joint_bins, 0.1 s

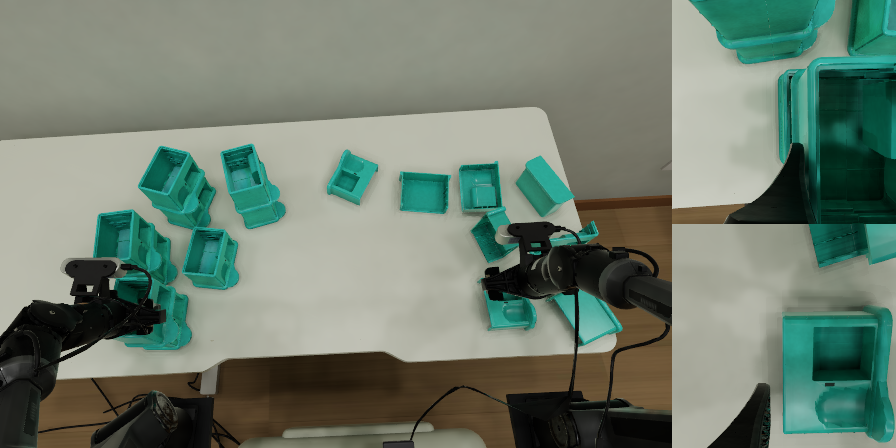R joints 3 90 -28 1 23 -2, 230 -297 97, 15 1 -99, 7 -100 0, 98. L joints 37 63 -23 -22 39 52, 180 378 156, 33 -3 -94, -2 -100 2, 69. Camera 25 8 852, 40 3 -91, -1 -100 -4

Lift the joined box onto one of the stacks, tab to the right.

128 128 128 128 128 128 253 128 131 130 125 123 132 169
